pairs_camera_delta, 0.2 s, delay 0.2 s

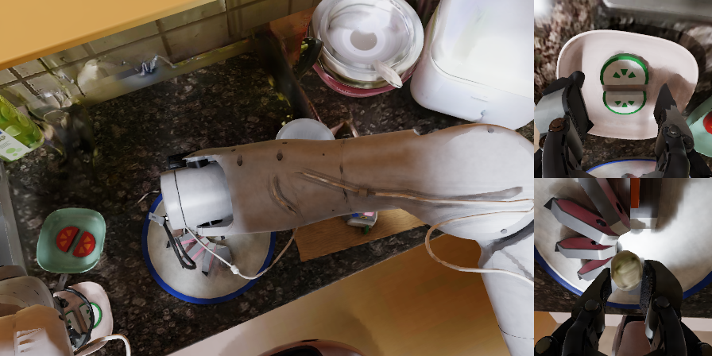R -105 92 756, -10 29 95, 96 -23 17, 29. L -360 265 729, -12 40 91, -49 -82 29, 61. Camera 812, 0 -33 -94

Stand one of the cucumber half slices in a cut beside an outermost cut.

R: position x=+0 y=+3 z=+10 rotation rx=+0.2 ry=-0.2 rz=+0.0 grip=-29 | L: position x=+1 y=+1 z=+8 rotation rx=+0.0 ry=-0.1 rz=-0.3 grip=+1
